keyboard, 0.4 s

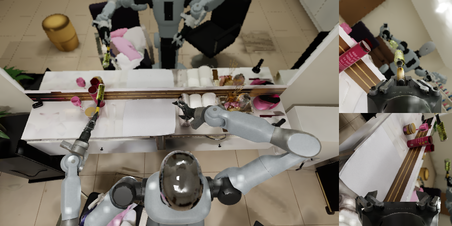R 40 973 551, -60 63 49, -42 -78 47, 91. L -416 961 518, 22 4 98, 56 -83 -10, 17. Camera 1234, 0 88 48, 100 0 0

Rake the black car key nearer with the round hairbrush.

L> a151 f4 w34 i1 q15 l4 x17
